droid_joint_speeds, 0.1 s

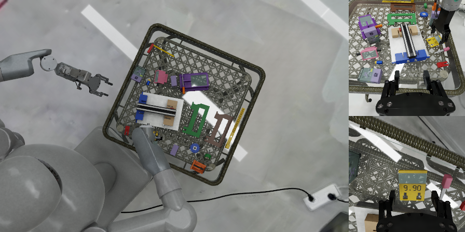R joints 78 30 -104 -95 -46 -60 52, 362 -85 38, 0 -1 -100, -70 72 0, 66. L joints -92 85 119 -111 -61 -1 -36, 381 198 183, 37 -79 -49, -91 -42 -1, 44. Camera 414 -191 1491, 7 7 -99, 71 -70 0

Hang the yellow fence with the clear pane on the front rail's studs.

[0.18, -0.10, -0.34, 0.05, -0.15, 0.20, -0.32, 0.03, 0.00, 0.00, 0.00, 0.00, 0.00, 0.00, 0.00, 0.37]
